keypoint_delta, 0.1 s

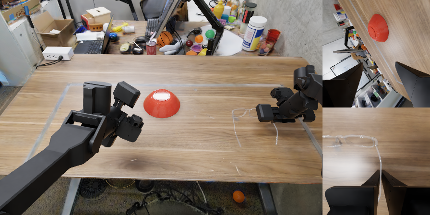R 423 587 477, -3 96 28, 100 3 2, 2. L -112 450 414, 20 53 83, -49 78 -38, 61. Camera 641, 0 73 68, 100 0 0

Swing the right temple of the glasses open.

R501503498504500500495500499 L500500500498503498502496502
